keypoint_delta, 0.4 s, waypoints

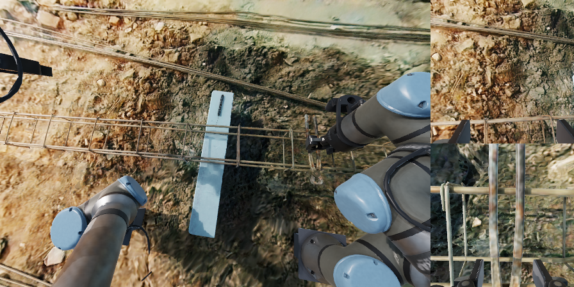R 296 565 153, 0 100 0, 100 0 -9, 54. L -462 316 299, 8 87 48, 99 0 -15, 87. Camera 689, -7 95 31, 100 7 0

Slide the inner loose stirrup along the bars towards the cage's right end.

R597502520496499497505499504
